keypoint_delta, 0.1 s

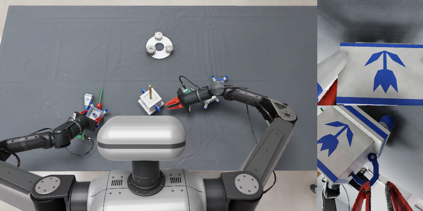R 61 1062 342, -86 48 -17, 49 66 -57, 15. L -282 1094 310, 30 75 59, -90 2 43, 61. Camera 1142, 1 95 31, 100 -1 0

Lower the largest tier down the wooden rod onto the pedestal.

R500500500502503497498497502 L500493501537497484462500520
